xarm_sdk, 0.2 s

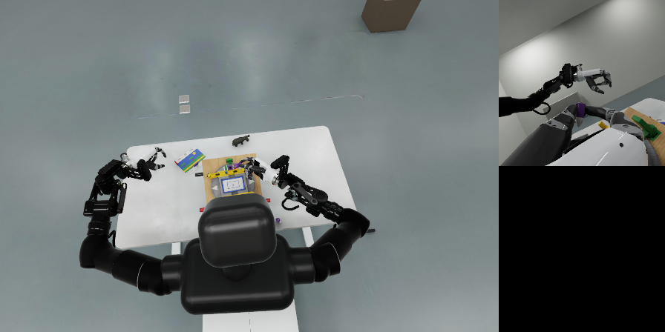R 423 -24 229, 7 94 32, 89 8 -45, 7, tips -3 148 194, -4 161 211, -20 118 166, -41 123 160, -62 131 156. L 484 300 195, 13 -59 -79, 92 -22 31, 32, tips 13 118 202, 14 169 216, 27 115 170, 49 119 164, 70 124 158. Camera -108 -35 1151, 49 -3 -87, -8 -100 -1
right.set_servo_cartesian([423.2, -23.8, 229.3, -54.4, -56.4, -35.3])
right.set_gripper_position(68)
right.move_thumb(-3.3, 148.1, 193.9)
right.move_index(-3.8, 160.6, 210.6)
right.move_middle(-19.5, 118.0, 166.2)
right.move_ring(-41.2, 123.4, 160.2)
right.move_little(-62.4, 131.0, 156.1)
left.set_servo_cartesian([484.5, 300.1, 195.2, 158.4, 31.3, 65.1])
left.set_gripper_position(282)
left.move_thumb(13.3, 117.5, 201.7)
left.move_index(14.1, 169.0, 215.7)
left.move_middle(26.8, 115.4, 169.8)
left.move_ring(48.8, 119.4, 163.8)
left.move_little(70.2, 124.5, 157.8)

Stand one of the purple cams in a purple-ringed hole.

right.set_servo_cartesian([424.8, -21.9, 228.5, -57.5, -61.8, -32.1])
right.set_gripper_position(0)
right.move_thumb(-3.3, 147.8, 194.0)
right.move_index(-3.8, 160.8, 210.6)
right.move_middle(-19.5, 118.0, 166.1)
left.set_servo_cartesian([490.2, 325.6, 191.5, 159.1, 26.7, 67.3])
left.set_gripper_position(266)
left.move_thumb(13.3, 118.1, 201.5)
left.move_index(14.1, 169.3, 215.7)
left.move_ring(48.7, 119.4, 163.7)
